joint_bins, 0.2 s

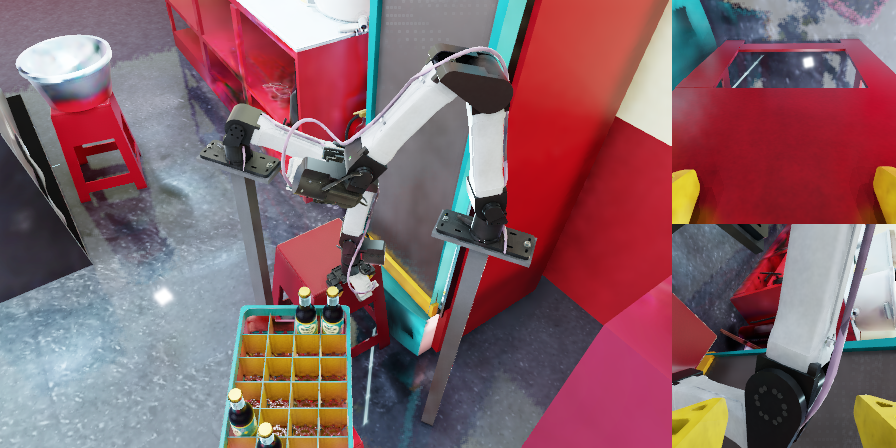R joints 119 102 51 -16 62 -6, -31 51 87, 69 58 -43, 52 2 86, 65. L joints -73 202 102 11 -1 49, 90 32 -463, 3 -2 -100, -85 53 -4, 90. Camera -816 -333 817, 63 29 -72, 42 -91 0

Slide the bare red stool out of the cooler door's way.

119 127 130 133 135 130 193 139 129 123 128 117 139 245
